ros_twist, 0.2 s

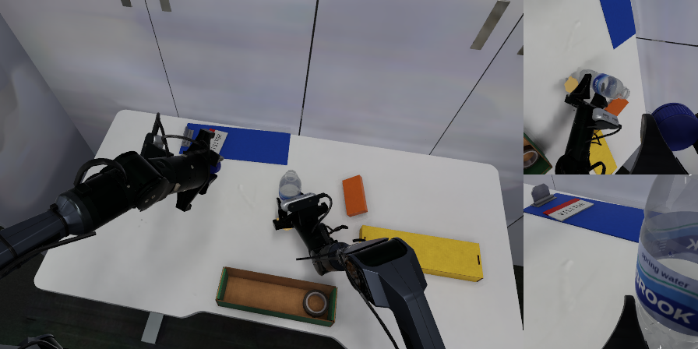R 494 1 56, 79 49 -37, 53 -85 0, 55. L 375 145 357, 63 -25 -74, 71 -20 67, 30. Camera 17 -16 958, 51 10 -85, 19 -98 0

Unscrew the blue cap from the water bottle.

right_twist: {linear: {x: -0.002, y: 0.000, z: -0.001}, angular: {x: -0.02, y: 0.01, z: -0.03}}
right_gripper: {position: 0.094}
left_twist: {linear: {x: -0.054, y: -0.038, z: 0.035}, angular: {x: 0.12, y: -0.49, z: -0.49}}
left_gripper: {position: 0.019}
